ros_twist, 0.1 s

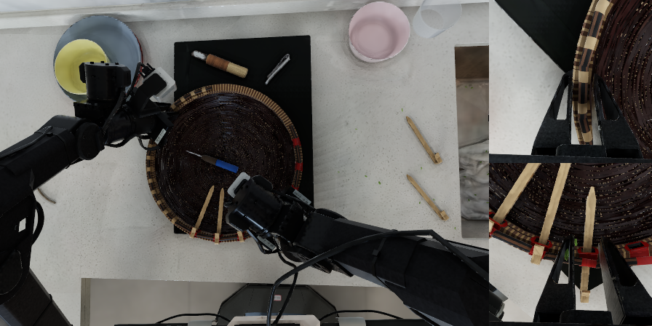R 248 -15 75, 17 20 -97, 74 -68 -1, 21. L 454 182 47, 31 -35 -88, -75 -66 0, 14. Camera 297 -26 706, 6 9 -99, -6 -99 -10

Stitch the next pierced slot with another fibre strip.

right_twist: {linear: {x: 0.011, y: -0.006, z: -0.101}, angular: {x: 0.04, y: 0.00, z: -0.09}}
right_gripper: {position: 0.022}
left_twist: {linear: {x: 0.000, y: 0.000, z: 0.000}, angular: {x: 0.00, y: 0.00, z: 0.00}}
left_gripper: {position: 0.000}
